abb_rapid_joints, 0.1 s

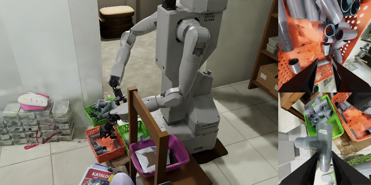R joints -42 -45 87 91 -43 -32 32, 401 -54 200, -17 57 -80, 91 -23 -36, 38. L joints 11 3 -20 -61 117 -25 -39, 603 94 92, 44 -3 -90, 87 27 42, 38. Torso joints -533. Base. Camera 792 1455 1411, -27 -78 -56, -95 32 0
T_ROB_R: MoveAbsJ [-41.9,-44.8,87.5,90.6,-43.0,-31.6,32.5], vmax, fine, tool0;
T_ROB_R: g_MoveTo 38.0;
T_ROB_L: MoveAbsJ [11.2,3.0,-20.3,-61.3,116.8,-25.1,-39.0], vmax, fine, tool0;
T_ROB_L: g_MoveTo 38.3;
Set_torso [-533.4];
Set_base [0.0,0.0,0.0];

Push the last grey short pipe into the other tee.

T_ROB_R: g_MoveTo 0.0;
T_ROB_L: MoveAbsJ [12.1,2.7,-19.8,-59.5,117.1,-25.1,-38.5], vmax, fine, tool0;
T_ROB_L: g_MoveTo 38.6;
